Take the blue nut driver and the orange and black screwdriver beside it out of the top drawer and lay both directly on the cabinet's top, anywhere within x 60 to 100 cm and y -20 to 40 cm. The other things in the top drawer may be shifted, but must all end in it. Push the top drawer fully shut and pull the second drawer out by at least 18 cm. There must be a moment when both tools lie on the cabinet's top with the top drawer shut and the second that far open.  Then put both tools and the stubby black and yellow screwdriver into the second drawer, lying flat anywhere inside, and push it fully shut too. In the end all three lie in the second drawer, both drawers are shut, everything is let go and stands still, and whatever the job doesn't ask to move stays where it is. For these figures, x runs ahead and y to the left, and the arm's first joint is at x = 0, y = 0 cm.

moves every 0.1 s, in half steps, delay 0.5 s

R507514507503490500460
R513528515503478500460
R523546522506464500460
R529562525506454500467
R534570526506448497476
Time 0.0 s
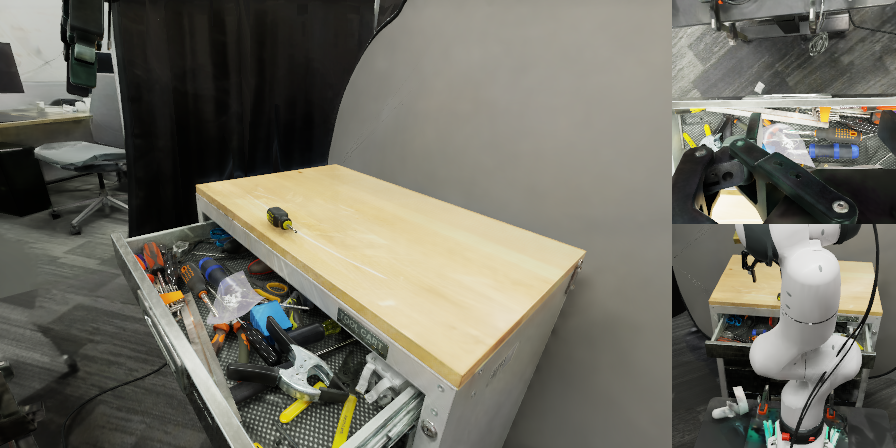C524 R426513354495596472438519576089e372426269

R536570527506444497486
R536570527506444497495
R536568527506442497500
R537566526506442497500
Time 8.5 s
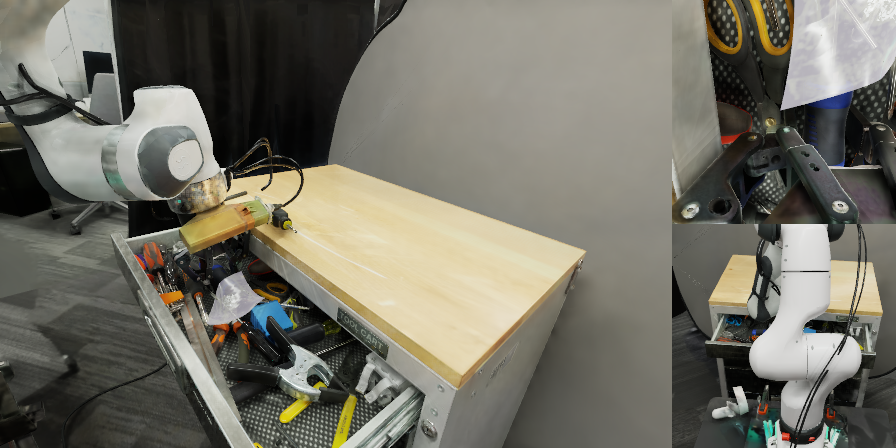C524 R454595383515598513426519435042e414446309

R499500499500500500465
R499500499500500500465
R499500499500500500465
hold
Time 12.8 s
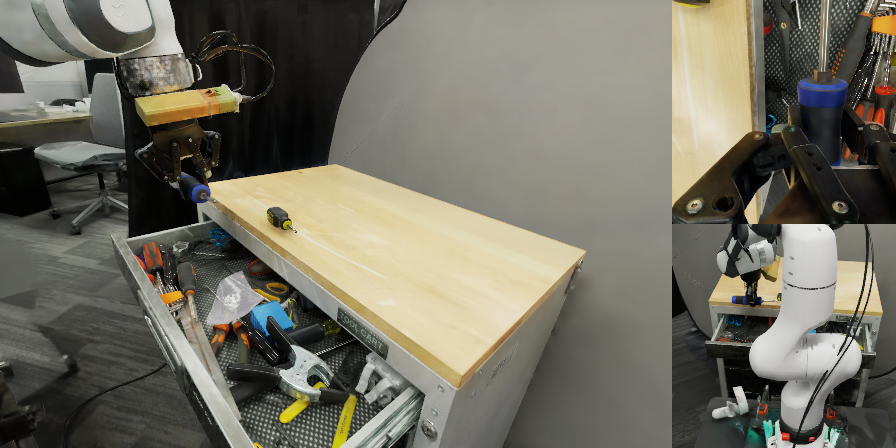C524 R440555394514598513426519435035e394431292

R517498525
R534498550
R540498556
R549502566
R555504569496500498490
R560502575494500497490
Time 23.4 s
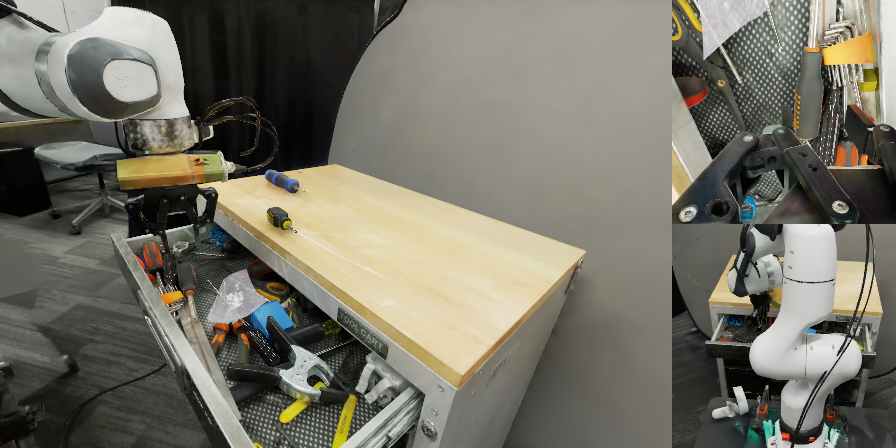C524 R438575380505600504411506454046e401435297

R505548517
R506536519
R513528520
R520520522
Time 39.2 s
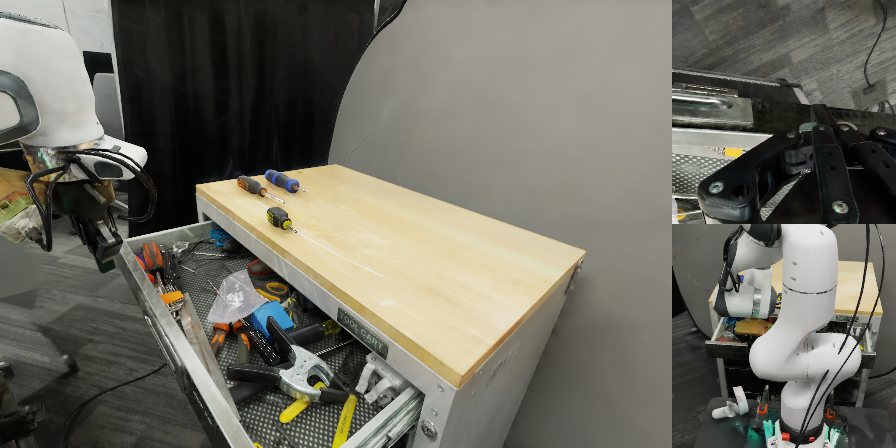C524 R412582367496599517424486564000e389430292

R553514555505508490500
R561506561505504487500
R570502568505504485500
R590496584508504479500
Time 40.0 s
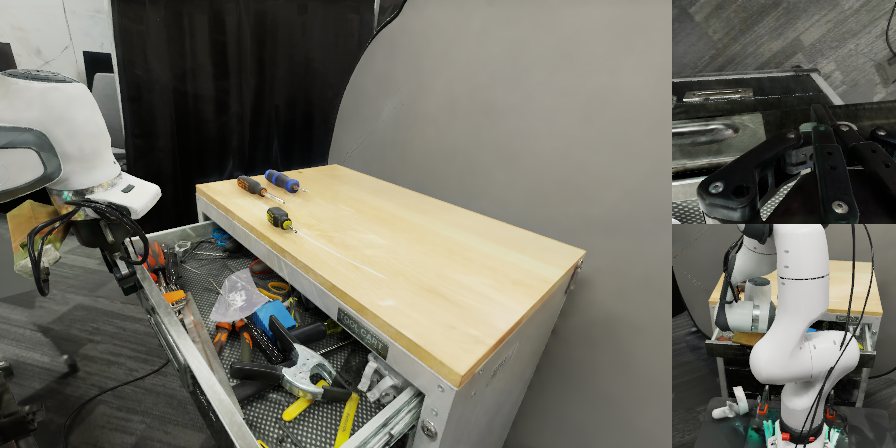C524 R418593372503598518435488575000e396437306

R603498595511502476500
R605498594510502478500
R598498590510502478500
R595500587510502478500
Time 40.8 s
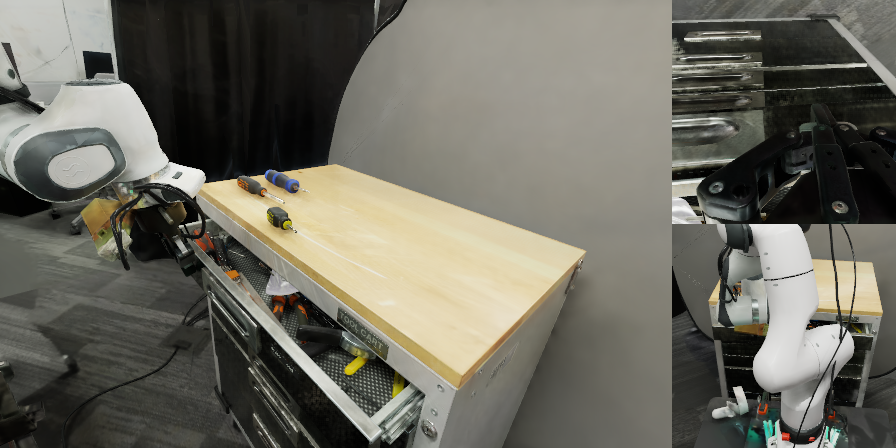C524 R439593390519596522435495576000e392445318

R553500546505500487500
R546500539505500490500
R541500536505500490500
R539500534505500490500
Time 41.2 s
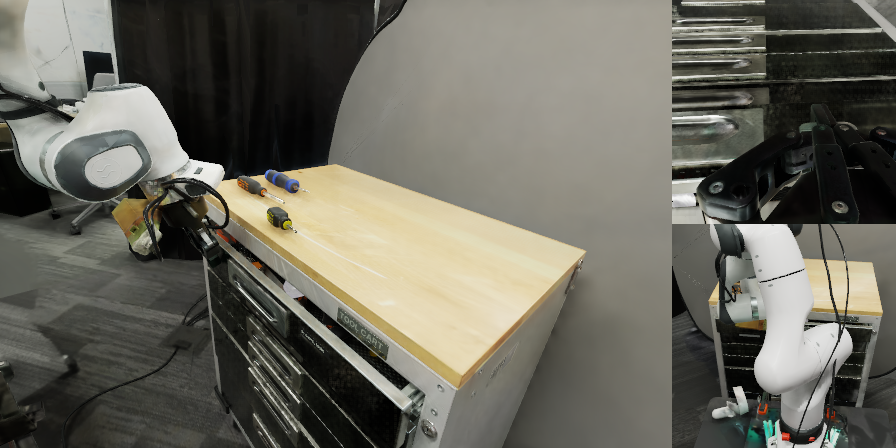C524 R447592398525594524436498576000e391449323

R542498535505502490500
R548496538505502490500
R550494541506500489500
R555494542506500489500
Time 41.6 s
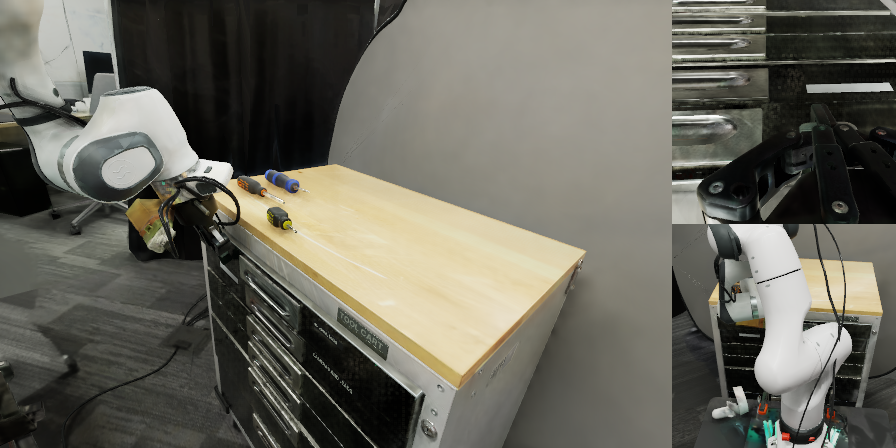C524 R451593401528593525435499576000e391451325

R555492542508500490500
R555490542508502490500
R555490542508502490500
R555490542508500490500
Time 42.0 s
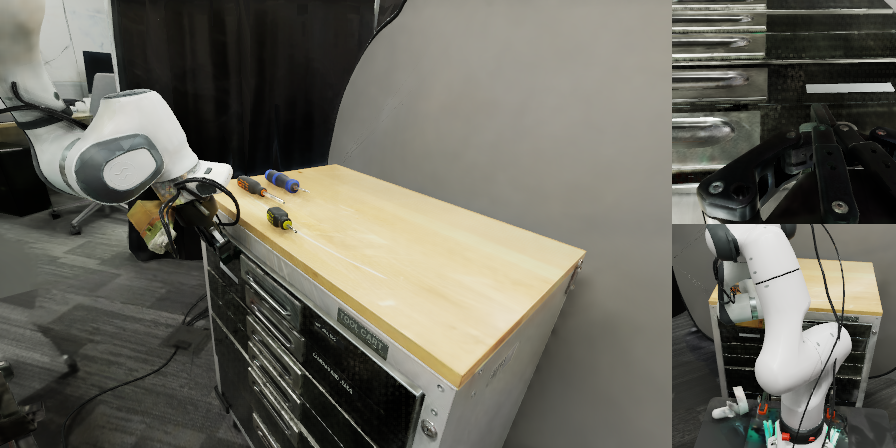C524 R451594401529593524436500576000e390452326

R555490542508500490500
R555490542508500490500
R556490541508500490500
R556490541508500490500
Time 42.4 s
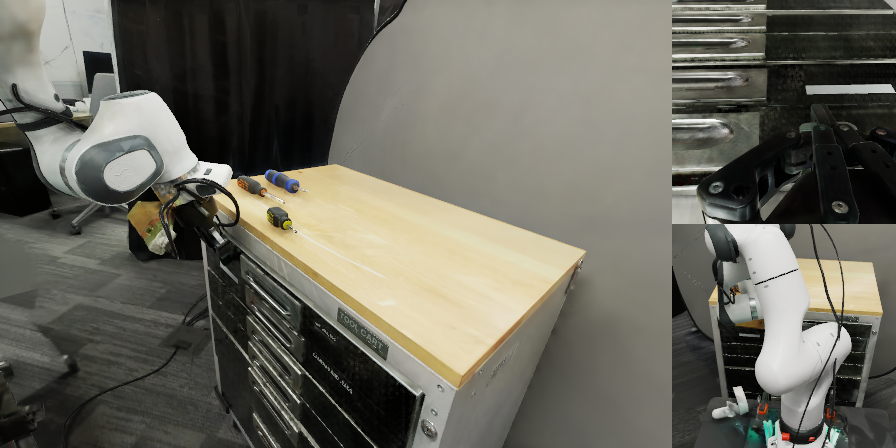C524 R451594401529593524436500576000e390452327

R533488521509504489500
R510488502509508486500
R504488496509508486500
R503508476509512486500
R501532453508514490500
R514558438506516492540
R527576435505516493540
R525566450502512496540
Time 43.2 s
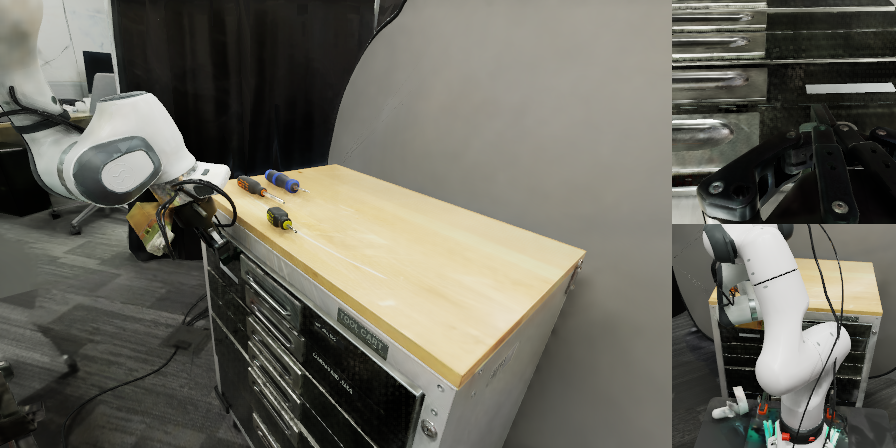C524 R450593401532591526437501578000e388453328

R533556465501510499538
R539544478501508499529
R540528493503506500520
R541518503501504501511
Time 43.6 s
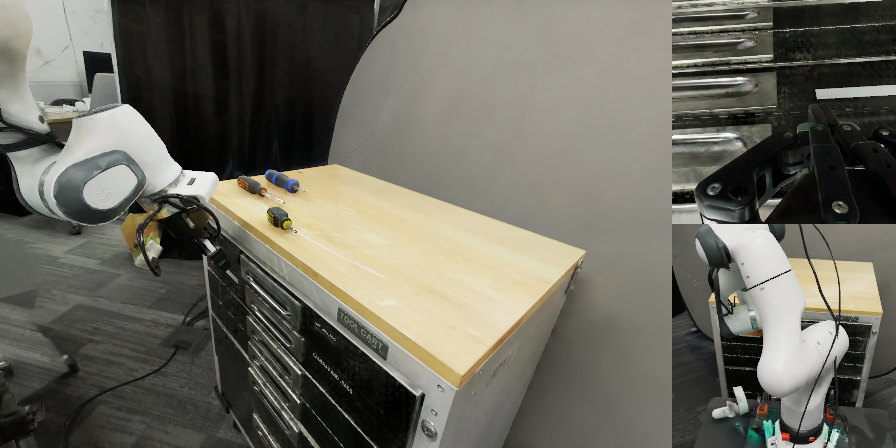C524 R451598396539588527442500581013e386457331

R535512509
R532508511
R527510508
R528510507
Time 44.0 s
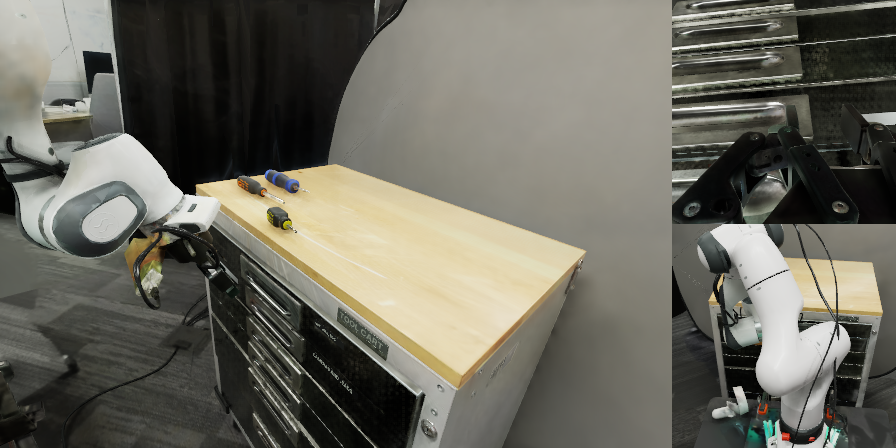C524 R456605392541587526445501583049e389462335

R531506501
R536504497
R540502493
R543500491
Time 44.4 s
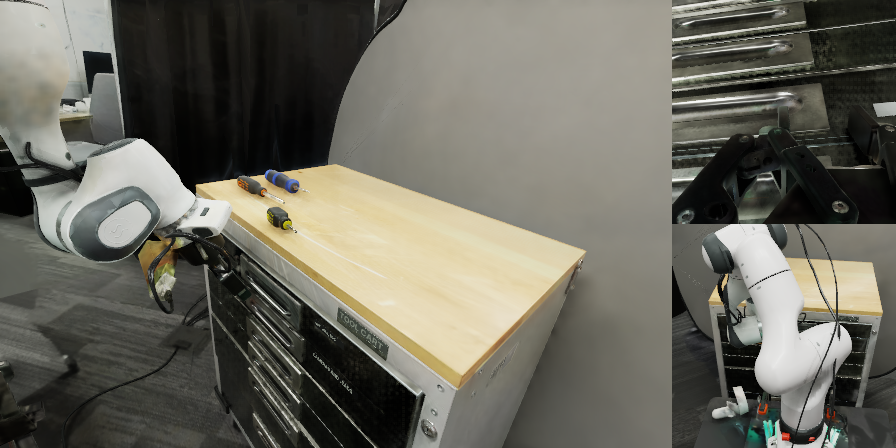C524 R460606393542587527446500584051e392463335

R544498489
R546496488
R544494492
R546492491
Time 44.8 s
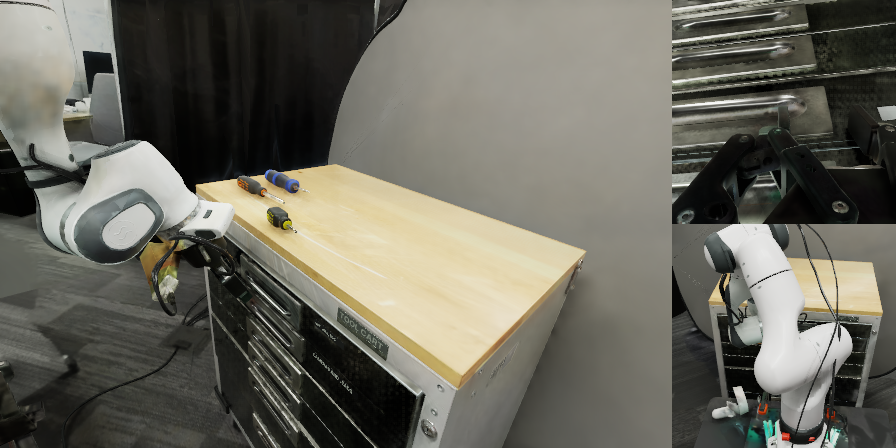C524 R461606392541587526446500584051e394464335

R547490489
R546488491
R546488491
R546488491
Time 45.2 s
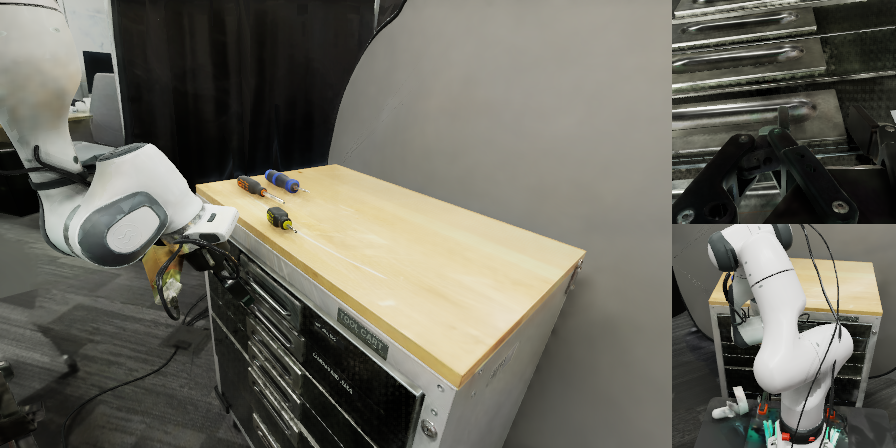C524 R462607390540588526446500584051e396464335

R546488491
R546488491
R546488491
R546488491
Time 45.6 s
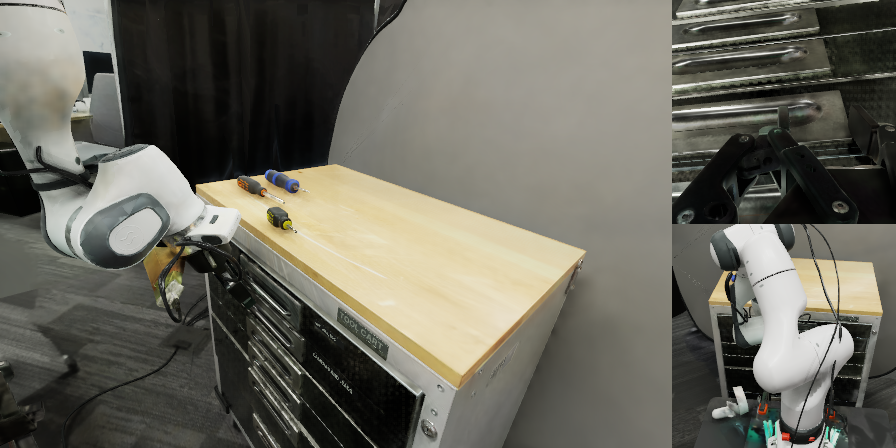C524 R463608390539588526445500584051e397464334

R546488491
R546488491
R560492467
R575498445
R563498429500502497500
R552500412496504501500
R536500397491506502500
R520500382488508505500
R497500363483508508500
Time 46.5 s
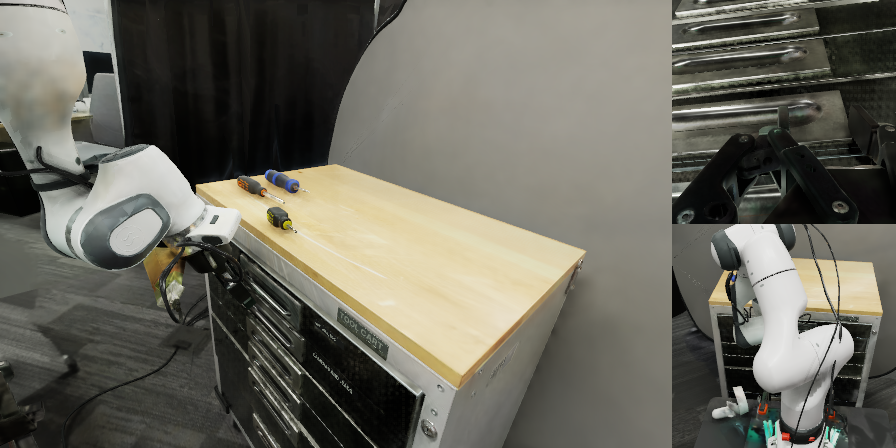C524 R463608390539588527444499583051e399464334

R476500346480508510500
R486500353481508509500
R501500367483508508500
R497500363483508508500
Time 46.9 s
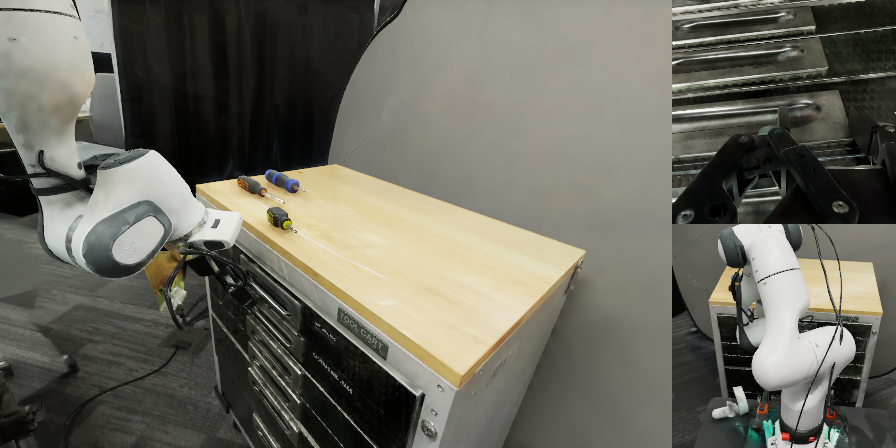C524 R463608390537588531443496582051e402463332

R487500355481508509500
R486500353480510510500
R475500344478510512500
R490500358481510509500
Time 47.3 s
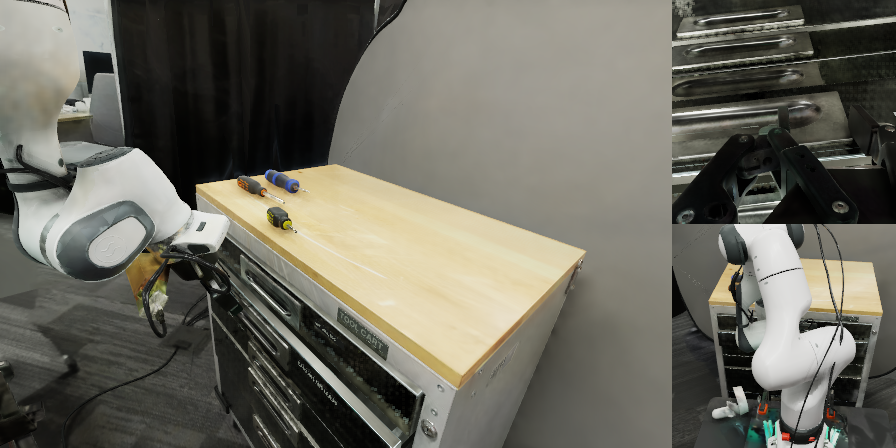C524 R455608384534590529442496582051e402460330

R483502351480510510500
R490502358481510509500
R479502349480510510500
R471502340478512512500
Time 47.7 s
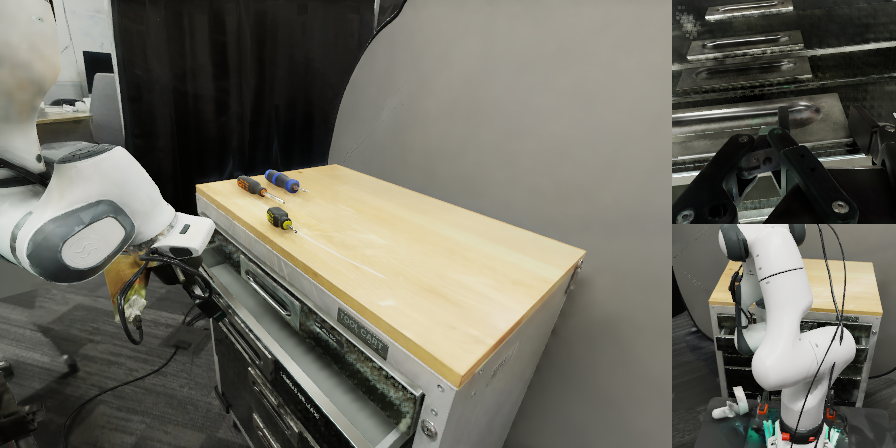C524 R449608378530591527442496581051e401457328

R484502352480512510500
R491502359480512510500
R490502358480512510500
R487502355480512510500
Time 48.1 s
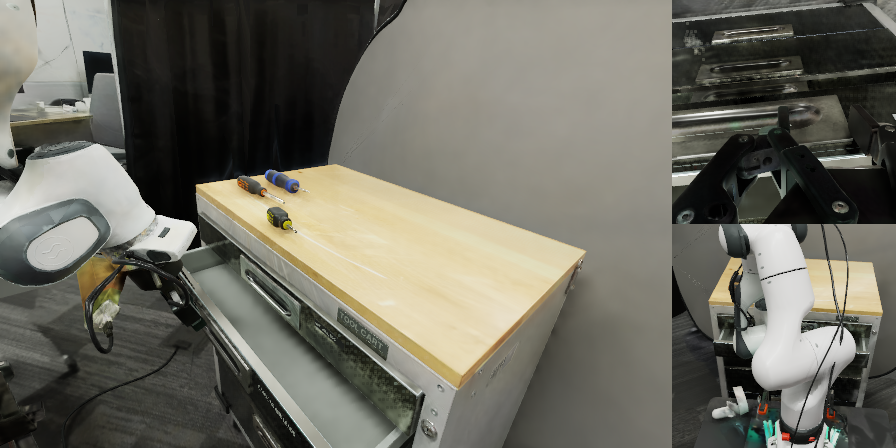C524 R443608372527593525441496581051e400454326

R486502353480512510500
R488502356480512510500
R494502362480514510500
R502502368481514509500
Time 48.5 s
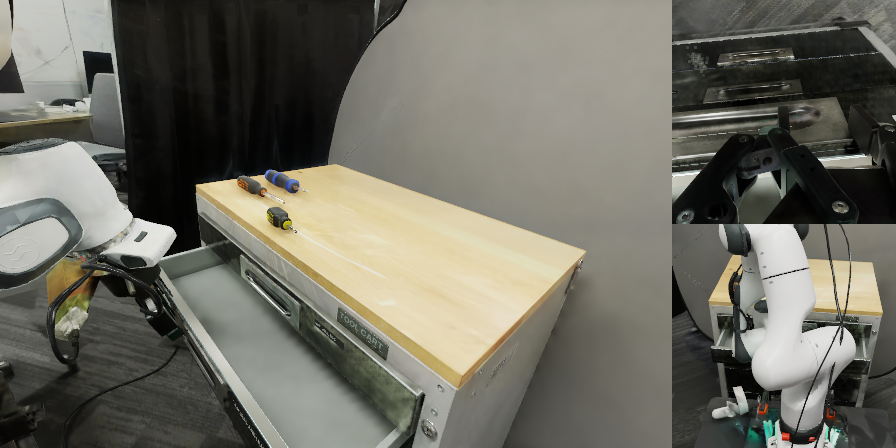C524 R435608365523595522441496581051e398451324

R507504374481514509500
R513504377481512506500
R516504380481512506500
R516504380481512506500
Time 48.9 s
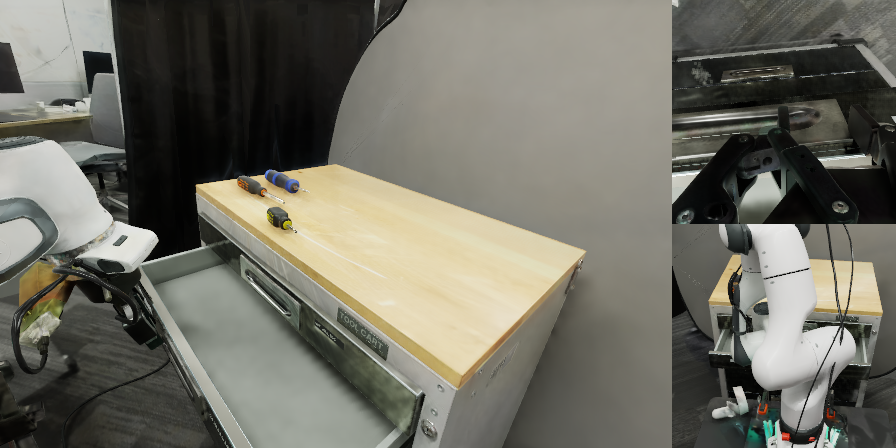C524 R428608360520596520441496580051e398449322

R516504380481512506500
R517504382481512506500
R522504385483514505500
R526504389483514505500
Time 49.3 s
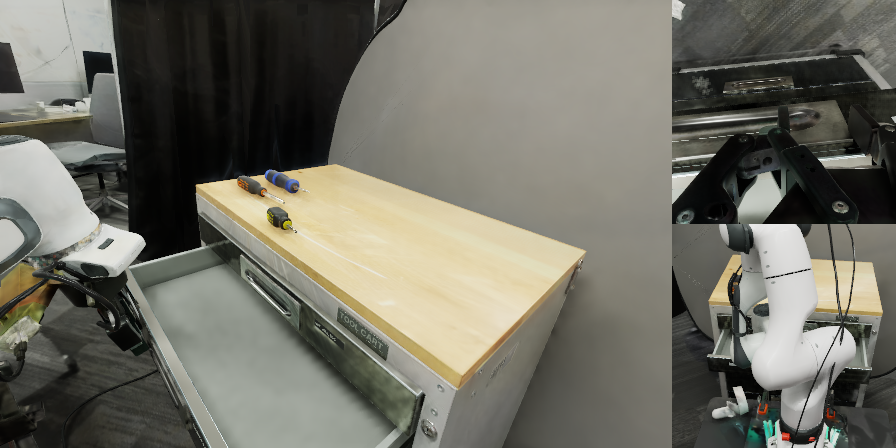C524 R425608357518597519441496581051e397448321

R529504392483514505500
R530504394483512505500
R530504394483512505500
R530504394483512505500
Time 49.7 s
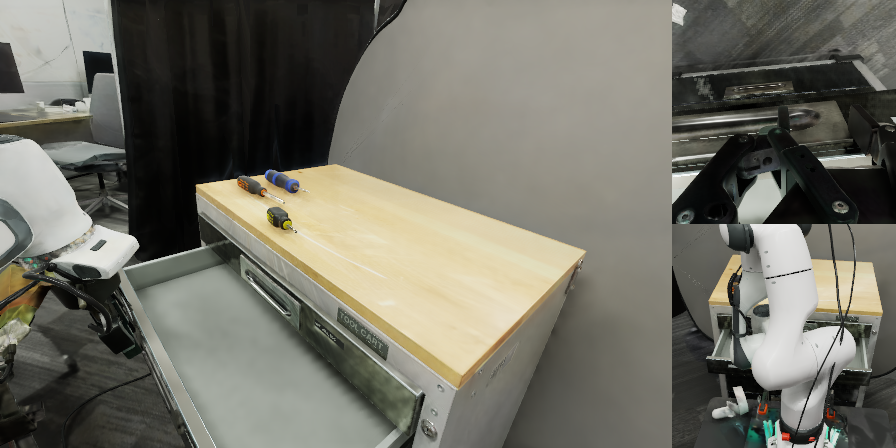C524 R423608355517597518441496580051e397448320

R530504394484514504500
R530504394483514502500
R530504394483514502500
R514504417483514502500
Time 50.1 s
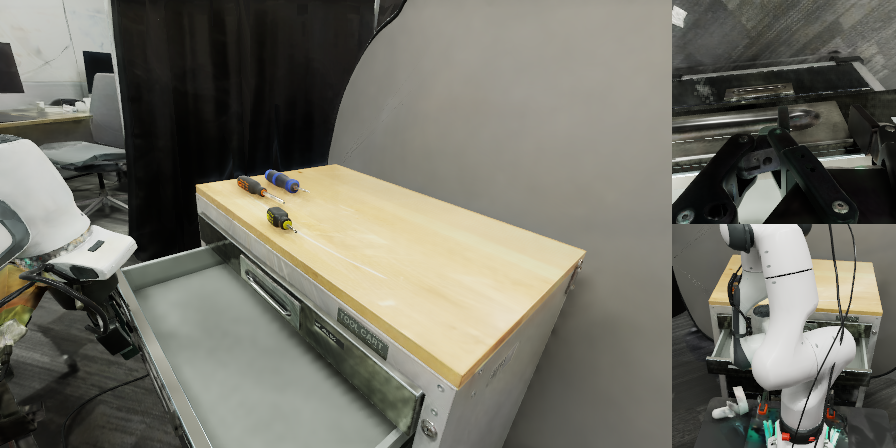C524 R423608355517597518441495580051e397447320

R496504442483514502500
R490504447483512502500
R477490472483504502500
R467472506487496504500
R465462527491492502500
R476428533491476502500
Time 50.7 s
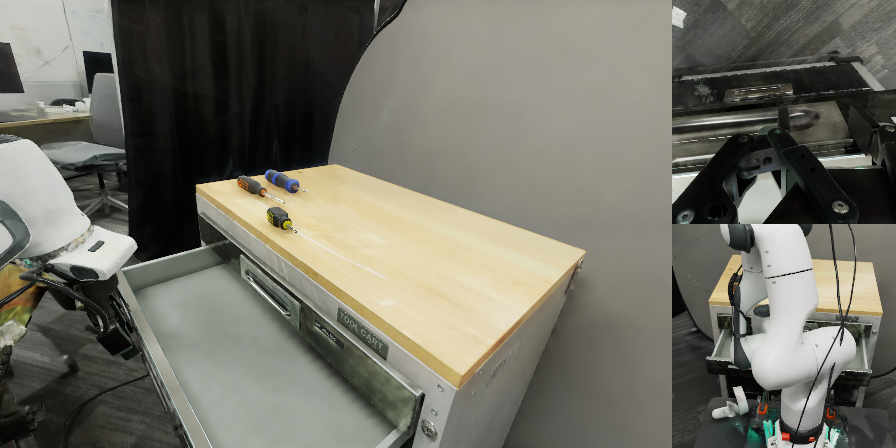C524 R423608355517597517442496581051e396447320

R492398527490462501500
R506380527490454501500
R504372531491450505500
R499376544491446508511
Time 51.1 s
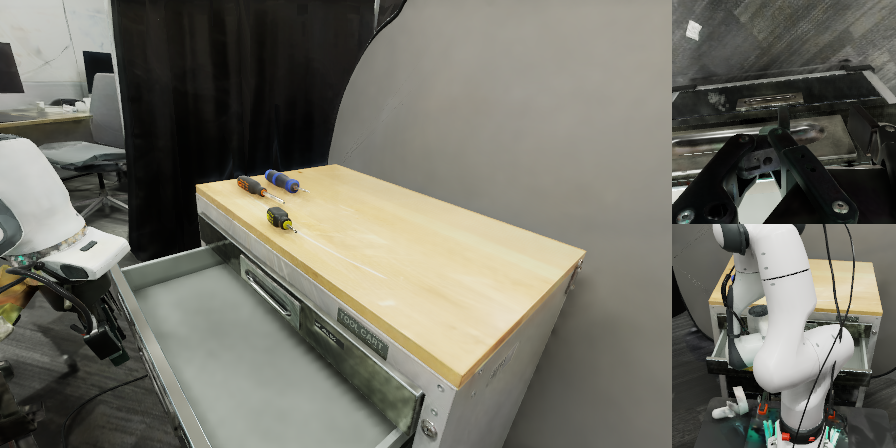C524 R419608354517598511443500582051e390445319

R500386554490444509511
R511396566488442508509
R520402576490442507500
R530406584491442505500
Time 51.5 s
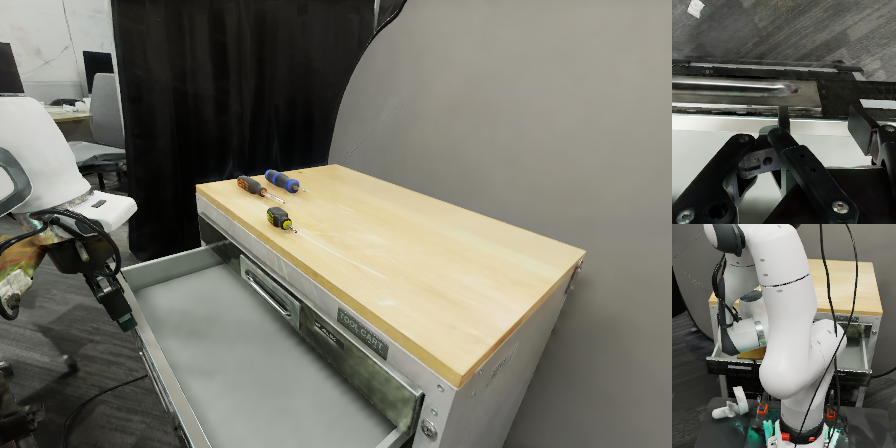C524 R421596360519598510431506572051e382438311

R534408588490442504500
R537410588490442504500
R537410591490442504500
R534414594490442504500
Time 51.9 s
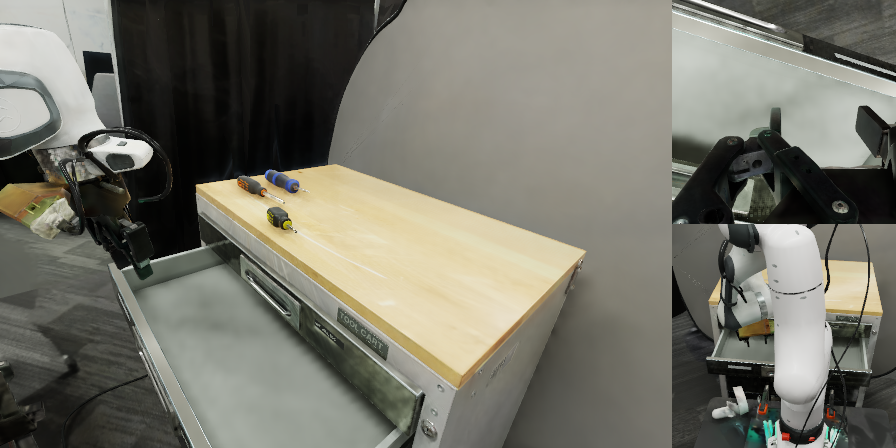C524 R424578372515598511413508548062e382431296

R537420597489442502500
R538438592489446502500
R540452588490448501500
R535470574490456501500
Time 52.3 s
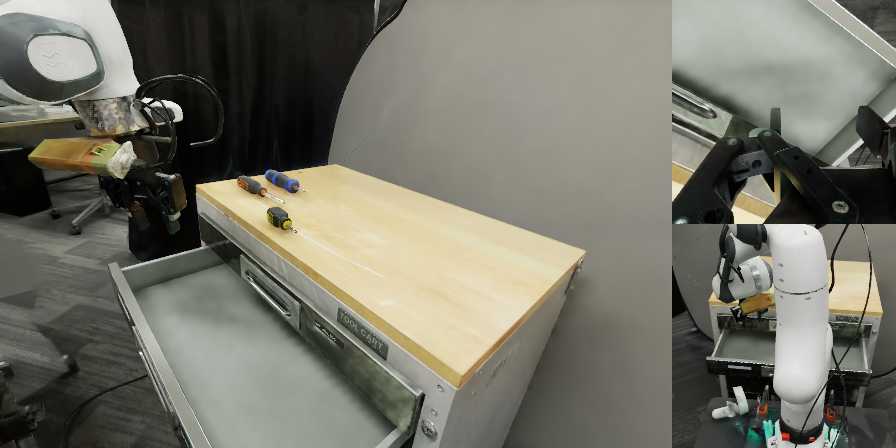C524 R429565385512599511403510522062e384430294

R535480574490458501500
R536482578489456502500
R535486574491460502500
R539490578491460502500
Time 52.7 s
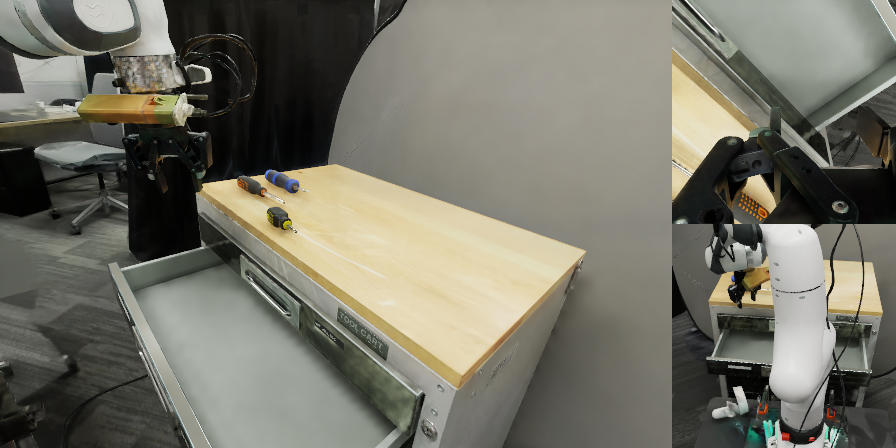C524 R434554397510599511401510499062e383432298

R540494583490458504500
R537498580491460505500
R539502581491460505500
R536506575494464505500
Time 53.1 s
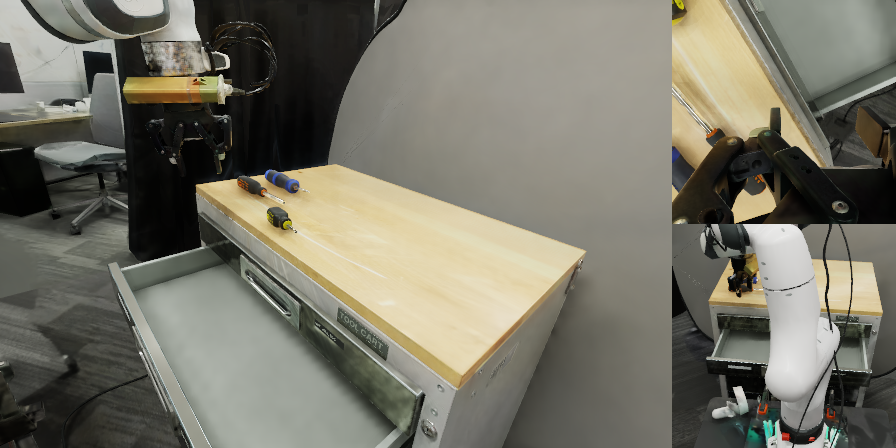C524 R441548409510599509403512477062e382436307

R531508569494466505500
R524510559495470507500
R515510549495476507500
R509508540497480508500
